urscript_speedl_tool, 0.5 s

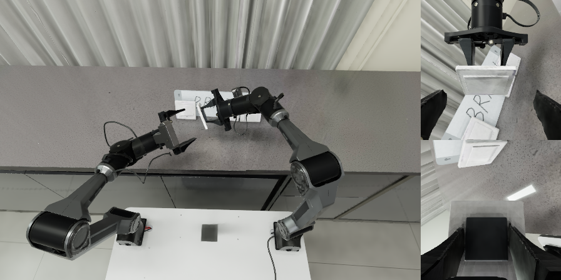R -20 624 514, -79 57 24, 34 72 -60, 44. L -86 610 452, 78 19 60, 30 72 -62, 97. Camera 785, -1 84 54, 100 1 0

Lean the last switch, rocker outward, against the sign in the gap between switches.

speedl(in_tool([0.000, -0.001, -0.002, 0.01, 0.00, 0.00]), a=5) # right
rq_move(255) # right
speedl(in_tool([-0.002, 0.001, 0.001, 0.00, 0.00, 0.00]), a=5) # left
rq_move(0) # left
